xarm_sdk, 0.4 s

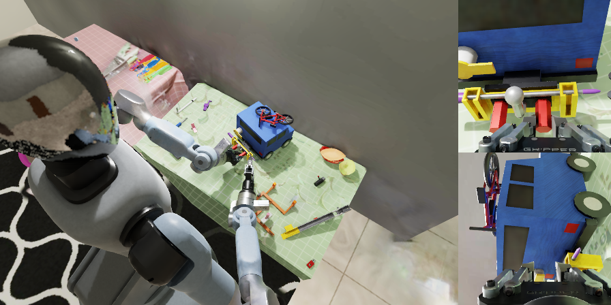R 515 -51 109, 82 56 -10, -2 -15 -99, 26. L 533 18 48, 71 -6 -71, -18 -98 -11, 19. Camera -15 -393 1122, 41 36 -84, 67 -75 0
right.set_servo_cartesian([515.2, -50.7, 108.8, -96.0, -6.3, -54.9])
right.set_gripper_position(212)
left.set_servo_cartesian([533.4, 18.1, 48.0, -171.5, -44.5, -16.6])
left.set_gripper_position(158)

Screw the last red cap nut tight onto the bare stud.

right.set_gripper_position(207)
left.set_servo_cartesian([533.6, 19.0, 47.3, -171.5, -44.4, -16.5])
left.set_gripper_position(257)
